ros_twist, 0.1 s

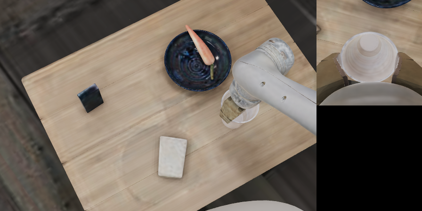R 411 -347 121, 0 0 -100, 28 -96 0, 87. Camera 178 14 1238, 28 -14 -95, -45 -89 0

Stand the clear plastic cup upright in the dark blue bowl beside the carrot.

twist: {linear: {x: 0.000, y: 0.000, z: 0.000}, angular: {x: 0.00, y: 0.00, z: 0.00}}
gripper: {position: 0.081}
